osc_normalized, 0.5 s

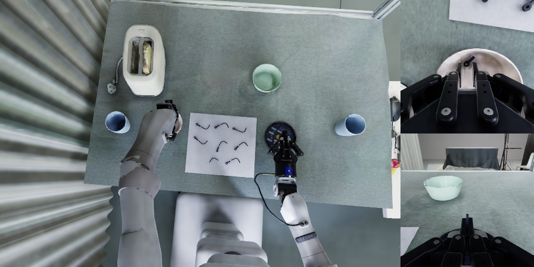R 466 -178 60, 99 -2 -17, -2 -100 0, 4. L 503 254 25, 12 -1 -99, -99 -12 -12, 19. Camera 298 130 1049, 15 1 -99, 6 -100 0

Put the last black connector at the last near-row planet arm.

[0.000, 0.000, 0.000, 0.000, 0.000, 0.000, 1.00, -0.001, 0.001, -0.031, 0.007, -0.005, -0.011, 0.69]
